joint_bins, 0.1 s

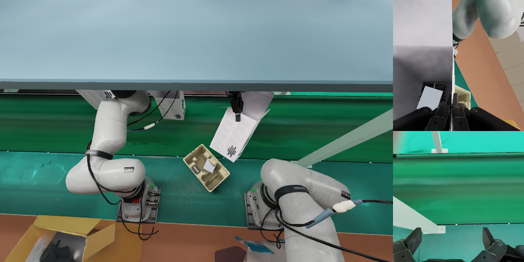R joints -21 -65 -48 -143 -20 110 -51, 134 -687 408, 51 -3 -86, -2 -100 2, 89. L joints 9 81 -93 -82 24 78 32, 287 -158 302, -83 -8 -55, -52 46 72, 3. Camera -100 -7 901, 47 5 -88, 5 -100 -4

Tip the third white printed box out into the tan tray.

128 128 128 128 128 128 128 255 130 127 131 121 118 134 116 0
